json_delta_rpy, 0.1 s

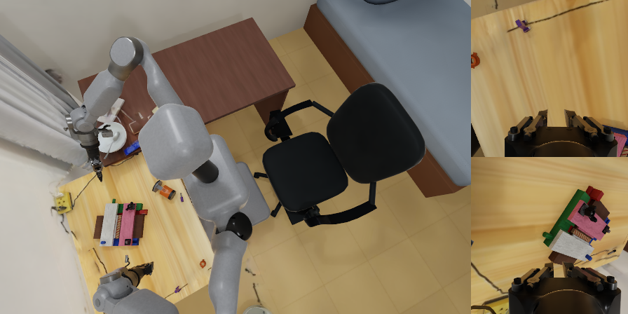R 467 -269 131, 34 61 -72, -26 79 55, 14. L 383 175 115, -6 -14 -99, 98 -19 -3, 26. Camera -7 210 1188, -13 -28 -95, -90 43 0

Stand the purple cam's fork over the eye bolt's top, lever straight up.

{"right": {"grip": 0.15}, "left": {"position": {"x": -5.9, "y": 24.9, "z": -1.4}, "rotation": {"roll": 0.0, "pitch": -0.3, "yaw": 3.5}}}
